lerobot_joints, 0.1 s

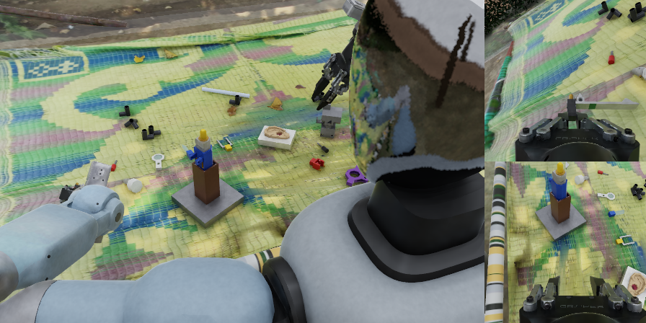R joints 59 40 -87 77 53 -24 -67, 568 -194 267, 11 49 -86, 99 -16 4, 44. L joints -22 -24 76 -98 -76 23 -38, 639 405 82, 81 21 -56, -14 -85 -51, 12. Camera -243 272 883, 71 -24 -66, -32 -95 0
{"right_j1.pos": 59.1, "right_j2.pos": 39.7, "right_j3.pos": -87.2, "right_j4.pos": 77.2, "right_j5.pos": 52.7, "right_j6.pos": -23.9, "right_j7.pos": -67.4, "right_grip.pos": 42, "left_j1.pos": -21.5, "left_j2.pos": -23.6, "left_j3.pos": 75.9, "left_j4.pos": -98.2, "left_j5.pos": -76.3, "left_j6.pos": 22.7, "left_j7.pos": -38.0, "left_grip.pos": 12}

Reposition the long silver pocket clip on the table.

{"right_j1.pos": 59.1, "right_j2.pos": 39.7, "right_j3.pos": -87.2, "right_j4.pos": 77.2, "right_j5.pos": 52.7, "right_j6.pos": -23.9, "right_j7.pos": -67.4, "right_grip.pos": 42, "left_j1.pos": -24.4, "left_j2.pos": -23.4, "left_j3.pos": 78.2, "left_j4.pos": -99.2, "left_j5.pos": -68.9, "left_j6.pos": 28.2, "left_j7.pos": -33.8, "left_grip.pos": 0}
